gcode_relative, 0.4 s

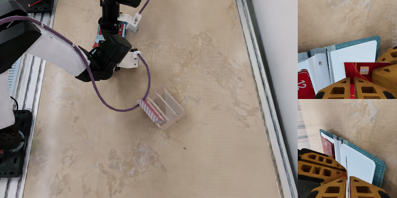R 279 19 29, 6 83 -55, -7 -55 -83, 1. L 269 55 23, -9 -44 -90, -9 -89 44, 0. Camera 382 -537 753, 2 44 -90, 100 -3 1

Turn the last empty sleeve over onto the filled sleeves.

T1 G91 G1 X-1.3 Y-1.3 Z2.4 A0.1 B0.2 C0.0 S0.0
T2 G91 G1 X-0.3 Y6.0 Z19.3 A0.5 B-0.5 C0.0 S0.0
